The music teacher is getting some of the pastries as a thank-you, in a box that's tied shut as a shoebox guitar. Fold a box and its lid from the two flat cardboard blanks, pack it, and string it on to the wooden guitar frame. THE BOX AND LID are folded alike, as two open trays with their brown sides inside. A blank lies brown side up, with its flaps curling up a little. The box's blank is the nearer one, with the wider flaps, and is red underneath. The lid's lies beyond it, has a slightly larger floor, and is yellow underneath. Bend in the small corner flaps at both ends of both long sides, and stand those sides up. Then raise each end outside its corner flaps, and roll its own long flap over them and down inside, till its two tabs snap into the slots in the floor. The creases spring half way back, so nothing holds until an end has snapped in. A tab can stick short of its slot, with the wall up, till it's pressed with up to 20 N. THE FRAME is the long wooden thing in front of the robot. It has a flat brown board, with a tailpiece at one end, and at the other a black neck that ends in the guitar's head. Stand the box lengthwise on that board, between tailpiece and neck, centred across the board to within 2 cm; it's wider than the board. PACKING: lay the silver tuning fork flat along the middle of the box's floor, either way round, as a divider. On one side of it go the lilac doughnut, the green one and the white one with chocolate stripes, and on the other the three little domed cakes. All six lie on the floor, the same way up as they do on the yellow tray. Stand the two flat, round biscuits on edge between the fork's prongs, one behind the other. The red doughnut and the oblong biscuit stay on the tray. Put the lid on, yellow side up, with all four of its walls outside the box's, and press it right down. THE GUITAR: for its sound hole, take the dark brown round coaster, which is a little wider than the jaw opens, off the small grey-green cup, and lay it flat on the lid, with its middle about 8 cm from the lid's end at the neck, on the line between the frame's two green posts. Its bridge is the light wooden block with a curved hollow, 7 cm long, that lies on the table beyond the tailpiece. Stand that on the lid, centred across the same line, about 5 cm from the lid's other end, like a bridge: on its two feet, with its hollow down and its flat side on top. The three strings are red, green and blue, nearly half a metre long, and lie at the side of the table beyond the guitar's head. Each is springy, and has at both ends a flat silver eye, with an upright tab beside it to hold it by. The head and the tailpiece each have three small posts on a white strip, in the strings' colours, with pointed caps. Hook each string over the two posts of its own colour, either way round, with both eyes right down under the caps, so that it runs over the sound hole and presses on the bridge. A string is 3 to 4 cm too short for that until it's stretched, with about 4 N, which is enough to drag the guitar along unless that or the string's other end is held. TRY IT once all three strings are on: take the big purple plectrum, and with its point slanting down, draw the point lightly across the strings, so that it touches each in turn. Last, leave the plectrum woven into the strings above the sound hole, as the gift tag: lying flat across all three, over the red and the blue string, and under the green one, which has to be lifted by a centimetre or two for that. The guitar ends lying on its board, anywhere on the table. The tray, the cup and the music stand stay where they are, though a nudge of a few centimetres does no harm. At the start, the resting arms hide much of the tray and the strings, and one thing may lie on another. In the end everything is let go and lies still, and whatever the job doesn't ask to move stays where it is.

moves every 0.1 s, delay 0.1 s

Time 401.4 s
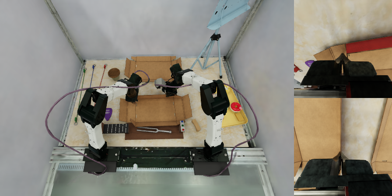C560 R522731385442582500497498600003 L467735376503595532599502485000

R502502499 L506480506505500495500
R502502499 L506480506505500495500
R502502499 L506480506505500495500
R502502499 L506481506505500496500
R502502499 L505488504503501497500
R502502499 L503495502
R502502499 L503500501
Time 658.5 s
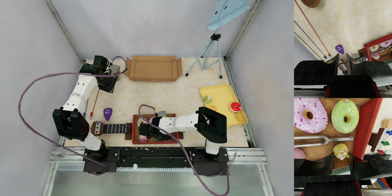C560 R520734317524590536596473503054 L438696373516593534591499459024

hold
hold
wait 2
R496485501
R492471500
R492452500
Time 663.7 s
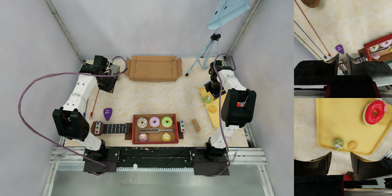C560 R596720378537592511539495408066 L438696373516593534591499459024

R495507508504503505500
R494504508503502505500
R494502508503501504500
R493501508503501504500
R493501508503501504500
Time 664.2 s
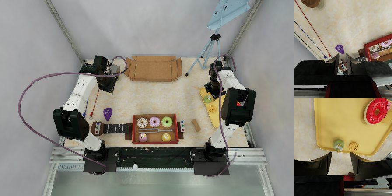C560 R597722379537593510536496407066 L438696373516593534591499459024

R494500508503501504500
R493500508503501504500
R493500508503501504500
R494500508503501504500
R494500508503500504500
R494500508503500504500
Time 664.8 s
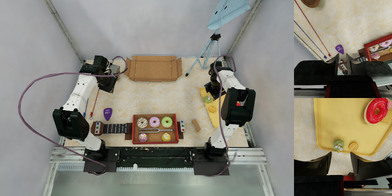C560 R597722379537593510536496407066 L438696373516593534591499459024

R494500507503500504500
R494500508503500504500
R493500508503500504500
R493500508503500504500
R494500508503500504500
R494500508503500504500
R493500508503500504500
R494500508503500504500
R495508508503493504500
R496516509503485504500
R496523509502483504500
R495524510503484504500
R495521514504488504500
R494519514504492504500
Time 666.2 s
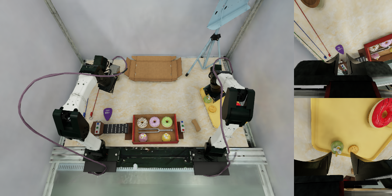C560 R597729378535593513546495411066 L438696373516593534591499459024

R494517513504495503500
R494511512504496503500
R494509509504497503500
R494509509503497503500
R494510508503497504500
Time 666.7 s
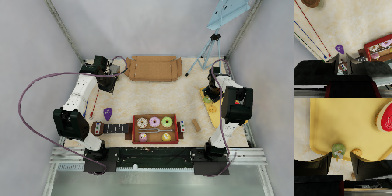C560 R597734379534593515549496413066 L438696373516593534591499459024

R494511507502497504500
R494512507502497504500
R494509507502497503500
R494506507502497503500
R494503506502497503500
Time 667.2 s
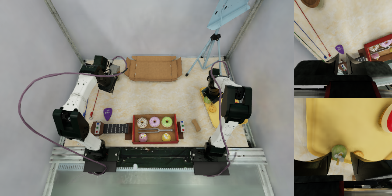C560 R597737380534593515549497413066 L438696373516593534591499459024

R494502506502497503500
R494502506502497503500
R494502506502497503500
R494502506502498503500
R494502506502498503500
R494502506502498503500
R494502506502498503500
R494502506502498503500
R494502505502498503500
R495501504501498503500
R497500502
